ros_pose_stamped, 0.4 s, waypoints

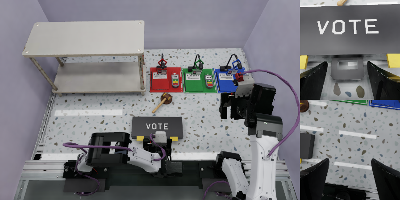R 198 -311 240, 73 10 -68, 13 -99 0, 75. L 134 -18 21, 94 -1 -35, -2 -100 -2, 74. Camera -176 -5 964, 49 2 -87, 0 -100 -2
right_pose: {position: {x: 0.1983, y: -0.3106, z: 0.2403}, orientation: {x: -0.913, y: -0.062, z: -0.402, w: 0.026}}
right_gripper: {position: 0.0749}
left_pose: {position: {x: 0.1340, y: -0.0179, z: 0.0212}, orientation: {x: -0.821, y: 0.011, z: -0.570, w: 0.002}}
left_gripper: {position: 0.0745}

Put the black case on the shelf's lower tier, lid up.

right_pose: {position: {x: 0.1983, y: -0.3108, z: 0.2402}, orientation: {x: -0.913, y: -0.062, z: -0.402, w: 0.026}}
right_gripper: {position: 0.0758}
left_pose: {position: {x: 0.1340, y: -0.0180, z: 0.0213}, orientation: {x: -0.821, y: 0.011, z: -0.571, w: 0.002}}
left_gripper: {position: 0.0342}
